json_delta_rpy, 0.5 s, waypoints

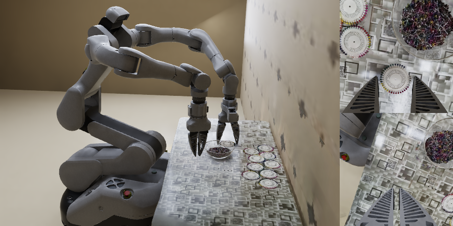R 460 -160 98, 0 0 -100, 82 57 0, 13. L 525 188 14, 0 0 -100, -92 -39 0, 90. Base. Camera 866 -1613 834, -32 88 -34, 94 35 0

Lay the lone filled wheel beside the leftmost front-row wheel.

{"right": {"position": {"x": 0.1, "y": -0.1, "z": 0.0}}, "left": {"rotation": {"roll": -0.1, "pitch": 0.1, "yaw": 0.0}, "grip": 0.63}, "base": {"forward": -0.4, "left": 0.2, "turn_left": 0.0}}
